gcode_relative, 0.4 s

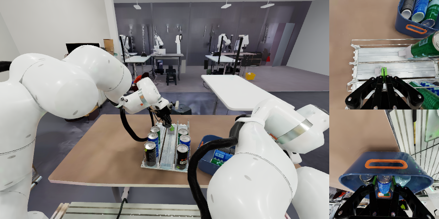R 292 -331 58, 21 38 -90, -88 48 0, 52. L 533 -14 68, -7 -48 -87, -99 11 1, 1. Camera -155 7 569, 88 3 -47, 3 -100 -1

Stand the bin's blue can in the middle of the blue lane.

T1 G91 G1 X0.1 Y0.4 Z37.1 A0.0 B0.1 C0.0 S12.0
T2 G91 G1 X9.9 Y-1.1 Z0.3 A-9.1 B0.8 C-0.3 S0.0
